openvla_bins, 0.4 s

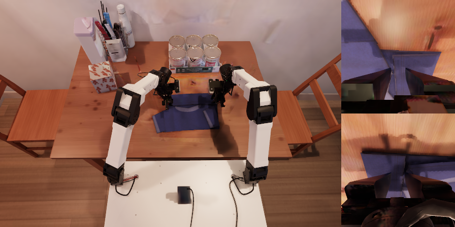R 234 -73 1089, -32 47 82, 3 87 -48, 25. L 2 -59 1090, 35 45 82, -4 -87 49, 24. Camera 958, -2 -48 -88

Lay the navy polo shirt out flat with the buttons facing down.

128 131 134 128 128 128 72 128 132 134 128 127 127 71
